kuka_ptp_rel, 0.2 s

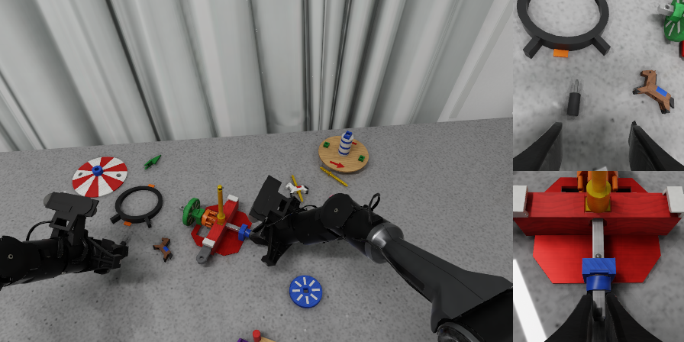R joints 18 101 -66 52 37 -83, 383 -71 27, 32 60 -74, 88 -47 0, 8. L joints -6 82 -57 -29 37 30, 360 201 66, 51 -32 -80, -38 -91 13, 43. Camera 2 -30 654, 66 -7 -75, -10 -99 0

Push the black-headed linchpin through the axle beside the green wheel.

R: GRIP(3.6)
L: PTP_REL {A1 0.06, A2 0.45, A3 1.01, A4 -0.72, A5 -1.74, A6 3.41}
L: GRIP(36.1)
